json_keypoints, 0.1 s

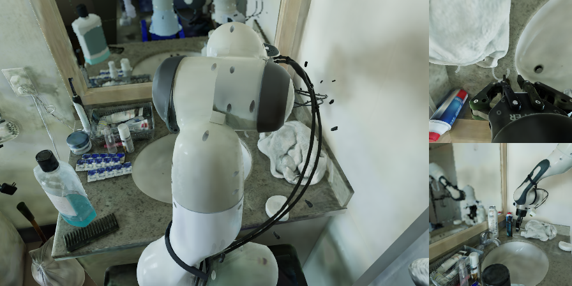R 569 -223 70, 16 3 -99, -20 98 0, 35. Camera -218 20 867, 67 -10 -74, -15 -99 0
{"arm": {"points": [549.7, -226.4, 188.5, 574.0, -250.0, 70.1, 563.0, -195.9, 69.9]}}

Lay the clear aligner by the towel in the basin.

{"arm": {"points": [552.9, -228.0, 188.5, 578.3, -251.6, 70.3, 567.1, -196.9, 70.1]}}
